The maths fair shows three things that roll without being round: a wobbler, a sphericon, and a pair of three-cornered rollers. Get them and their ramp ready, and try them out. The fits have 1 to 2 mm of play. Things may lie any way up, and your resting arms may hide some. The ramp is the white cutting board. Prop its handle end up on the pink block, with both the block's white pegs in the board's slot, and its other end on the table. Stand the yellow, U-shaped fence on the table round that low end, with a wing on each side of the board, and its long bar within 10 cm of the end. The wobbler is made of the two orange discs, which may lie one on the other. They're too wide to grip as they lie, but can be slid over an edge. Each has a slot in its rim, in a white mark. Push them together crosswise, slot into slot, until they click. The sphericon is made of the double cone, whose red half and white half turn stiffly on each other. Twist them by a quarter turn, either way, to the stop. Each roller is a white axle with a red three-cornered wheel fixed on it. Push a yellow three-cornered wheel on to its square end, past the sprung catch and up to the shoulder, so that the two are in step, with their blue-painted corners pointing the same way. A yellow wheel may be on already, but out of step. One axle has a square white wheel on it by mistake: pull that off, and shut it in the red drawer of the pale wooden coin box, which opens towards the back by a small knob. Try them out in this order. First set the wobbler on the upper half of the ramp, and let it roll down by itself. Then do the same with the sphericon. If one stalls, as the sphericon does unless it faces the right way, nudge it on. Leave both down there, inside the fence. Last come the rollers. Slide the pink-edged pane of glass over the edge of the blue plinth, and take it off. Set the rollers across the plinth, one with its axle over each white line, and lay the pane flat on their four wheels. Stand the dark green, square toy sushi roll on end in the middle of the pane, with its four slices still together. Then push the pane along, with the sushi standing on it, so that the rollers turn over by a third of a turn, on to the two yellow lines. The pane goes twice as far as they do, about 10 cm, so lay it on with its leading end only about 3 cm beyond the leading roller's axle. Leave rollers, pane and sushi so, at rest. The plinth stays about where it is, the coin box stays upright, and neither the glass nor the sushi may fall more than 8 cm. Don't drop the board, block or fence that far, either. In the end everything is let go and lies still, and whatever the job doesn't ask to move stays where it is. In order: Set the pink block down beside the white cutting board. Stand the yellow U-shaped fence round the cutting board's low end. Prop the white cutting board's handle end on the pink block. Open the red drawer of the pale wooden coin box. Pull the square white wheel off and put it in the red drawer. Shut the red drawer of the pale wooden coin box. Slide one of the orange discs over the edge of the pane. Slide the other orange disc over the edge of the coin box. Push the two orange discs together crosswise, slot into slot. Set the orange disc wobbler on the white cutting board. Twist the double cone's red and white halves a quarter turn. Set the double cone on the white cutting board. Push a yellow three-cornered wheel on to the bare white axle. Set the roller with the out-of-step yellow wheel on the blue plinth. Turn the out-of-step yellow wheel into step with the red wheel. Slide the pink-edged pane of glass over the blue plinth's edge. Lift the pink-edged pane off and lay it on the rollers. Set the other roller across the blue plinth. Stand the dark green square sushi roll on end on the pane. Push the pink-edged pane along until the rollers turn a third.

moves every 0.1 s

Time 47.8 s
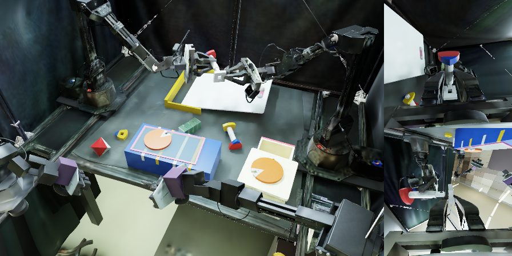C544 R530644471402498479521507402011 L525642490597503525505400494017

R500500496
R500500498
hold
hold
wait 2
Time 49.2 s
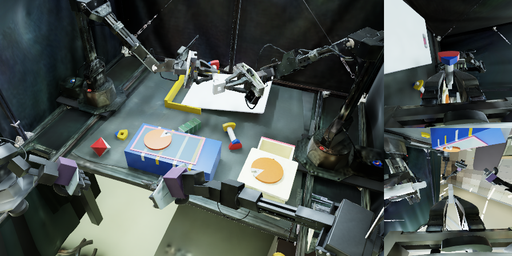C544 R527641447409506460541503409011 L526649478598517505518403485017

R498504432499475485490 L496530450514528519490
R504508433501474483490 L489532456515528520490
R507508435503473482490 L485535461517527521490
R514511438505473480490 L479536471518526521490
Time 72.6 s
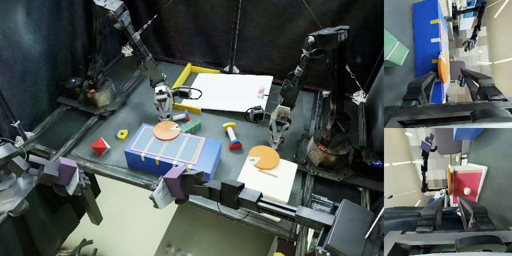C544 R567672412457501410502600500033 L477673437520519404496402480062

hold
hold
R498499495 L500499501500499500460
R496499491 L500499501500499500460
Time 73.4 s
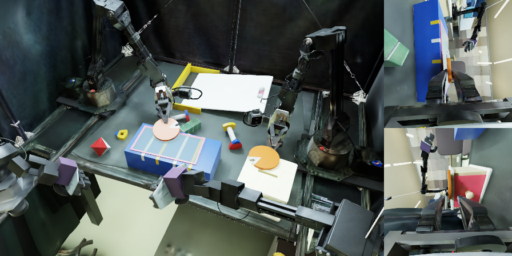C544 R565672408457500410502600499033 L478673437521519404496402480007

R496498490 L499500500500500500494
R497498491 L499500500500500500494
R497498490
R497499491
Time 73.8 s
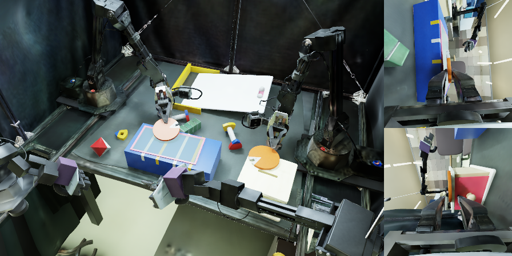C544 R563672405456500410502600499033 L478673437521519404496402480007

R498498492
R499499493
R499498495
R500498496
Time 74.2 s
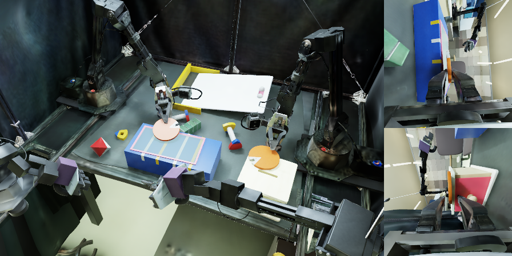C544 R563672403456500410502600499033 L478673437521519404496402480007

R501498497
R501498498
R501499498
R501499498
R501499498
hold
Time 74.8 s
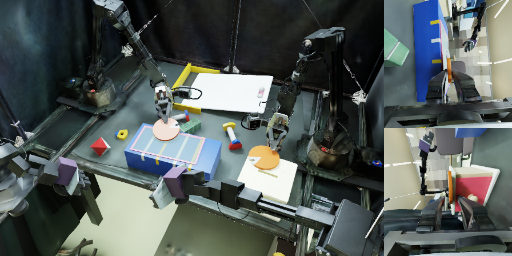C544 R563672403457500410502600499033 L478673437521519404496402480007

hold
hold
hold
R500500500500501500467 L501493502
R500500500500501500467 L501488502
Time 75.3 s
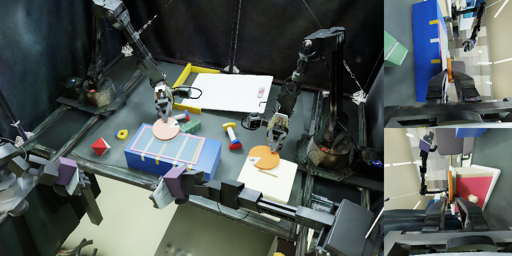C544 R563672403456500410501600499014 L477672437521518404496402480007

R500500500500500500481 L501489503
R500500501500500500494 L502490504
R500500500500500500494 L503491505
R500500500500500500494 L504492506
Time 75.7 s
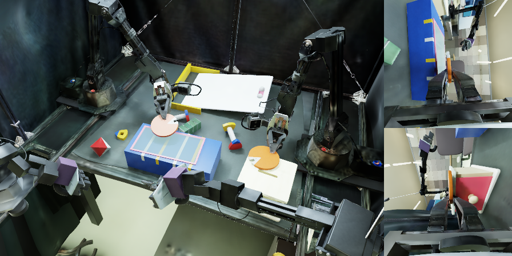C544 R563672403456500410501600499008 L476668438519518404496402481007

L505492506
L506492506
L506492506
L507493505
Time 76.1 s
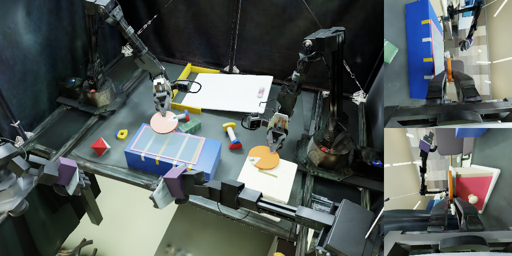C544 R563672403456500410501600499008 L476666439519518404496402480007

L507496504
L508498504
L507498504
L507498504
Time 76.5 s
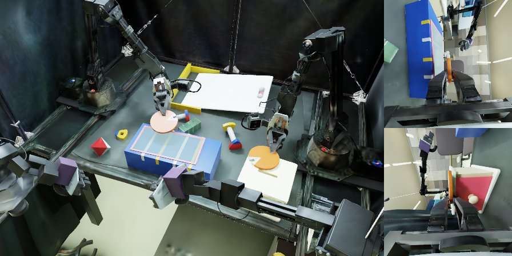C544 R563672403456500410501600499008 L476666439519519404496402480007

L508498503
L505498502
L503499501
hold
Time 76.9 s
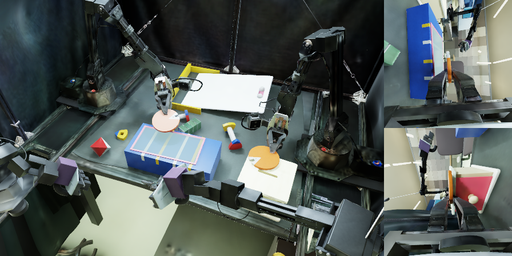C544 R563672403456500410501600499008 L478665440521519404496402480007

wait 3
R500495501 L504498499504501499494
R501491502 L509495498508502499494
R499479510497502497494 L519488497517503498494
R497469518493505495494 L526483495525505496494
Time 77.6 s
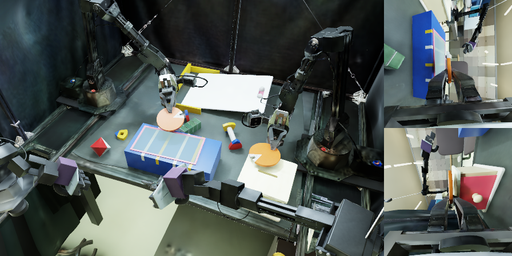C544 R563667404456499410504600497008 L483663440519532407497406467007

R488463534486511490494 L532478492531508494494
R480462546480515486494 L535477491534509493494
R473462555476518483494 L536477493534509492494
R470463559475520482494 L537477494532508492494
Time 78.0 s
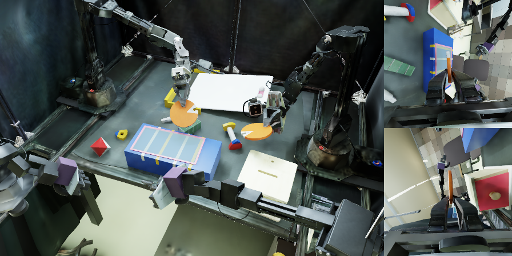C544 R558656416442490419521594473008 L494656439515560422491422438007

R468464559475520483494 L534483495523506494494
R468465558476520483494 L531486496516505496494
R468474546482516488494 L523491497508503498494
R468484536488512492494 L516494497504502498494
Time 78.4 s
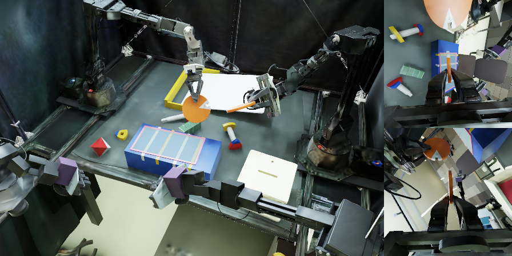C544 R546646435421484440532573439008 L504650438513576436485438423007

R474493521494507496494 L508498496
R479498510498503499494 L504499495
R487500505 L502499495
R492500505 L501499496
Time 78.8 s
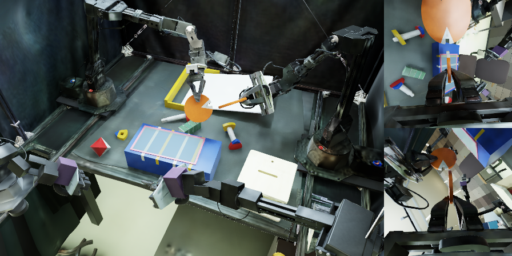C544 R541645437419484444531570436008 L506650439513577437484439422007

R495499506 L501499496
R496499506 L501499496
R498499504 L501499496
R499500502 L500500497
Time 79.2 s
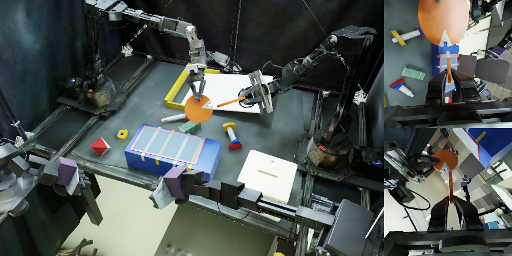C544 R540645438419484444531570436008 L506650438513577437484439422007

L500500497
hold
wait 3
R499499500
R497498500
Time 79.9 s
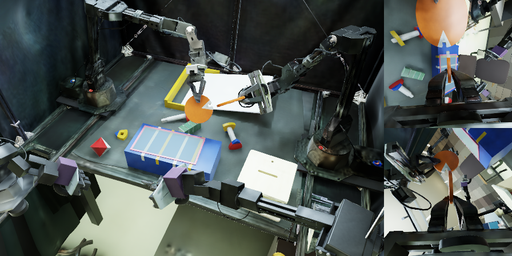C544 R539645439419484444531570435008 L506650437514576437483439422007

R494495500
R493494500
R494494499501499501494
R495494499
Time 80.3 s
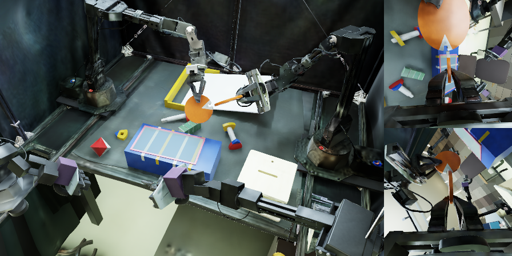C544 R538644439419484444531569435008 L506650437514576437483439422007

R497496499
R498497499
R500497500
R500497500
R500498500
R500498499
hold
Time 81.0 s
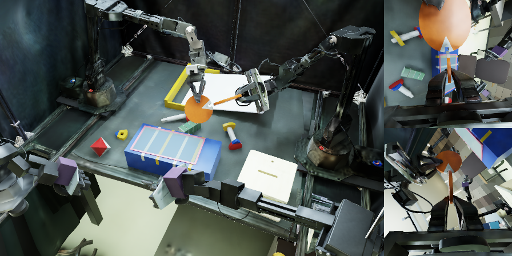C544 R537643439419484444531570435008 L506650437514576437483439422007

R500498499
hold
hold
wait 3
R499500499500500501494
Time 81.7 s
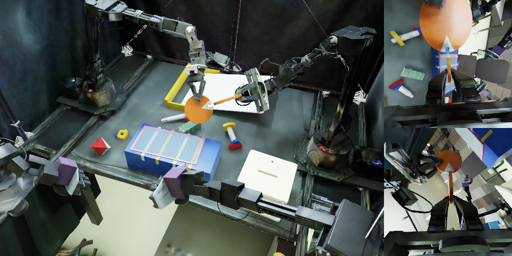C544 R537643439419484444531570436008 L506650437514576437483439422007

R499501498
R498501498501501501494
hold
hold
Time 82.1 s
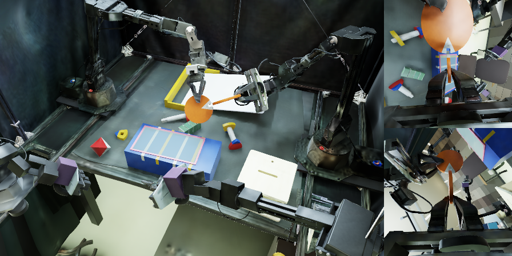C544 R536643438419484444529572437008 L506650437514576437483439422007

R500502500
R499502499
R496503499
R494504499
R492505500
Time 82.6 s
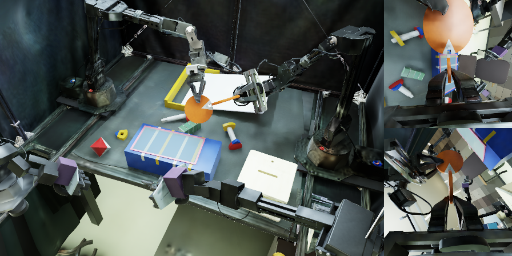C544 R535643438419483444529572437008 L506650437514576437483439422007

R491505501
R490505502
R490505502
R490504502
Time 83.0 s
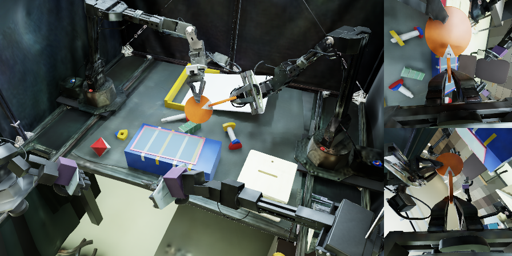C544 R532644437419483444530571436008 L506650437513577437483439423007

R490505502
R492504503 L501499502
R491504504 L503499503
R489505505 L505498504
